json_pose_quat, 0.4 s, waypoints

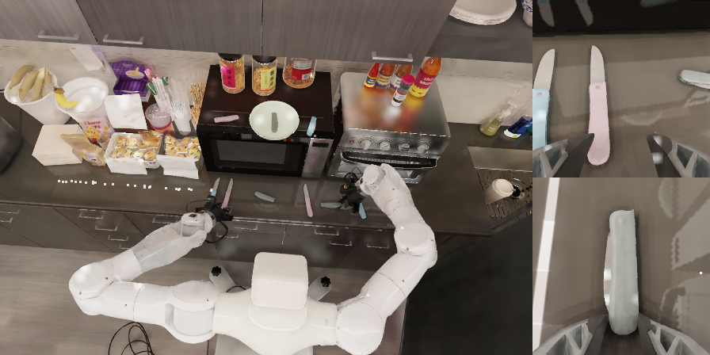R 507 -257 12, -2 34 -94, 100 6 0, 20. L 430 224 59, 70 -23 -67, -19 -97 14, 38. Camera -84 34 1216, 50 3 -87, 10 -100 2
{"right": {"position": [0.507, -0.257, 0.012], "rotation": [0.127, -0.674, -0.718, -0.120], "gripper": 0.020}, "left": {"position": [0.430, 0.224, 0.059], "rotation": [0.101, 0.913, -0.063, 0.390], "gripper": 0.038}}

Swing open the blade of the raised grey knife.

{"right": {"position": [0.502, -0.254, 0.047], "rotation": [0.128, -0.684, -0.704, -0.144], "gripper": 0.000}, "left": {"position": [0.420, 0.204, 0.073], "rotation": [0.179, 0.882, -0.088, 0.427], "gripper": 0.019}}
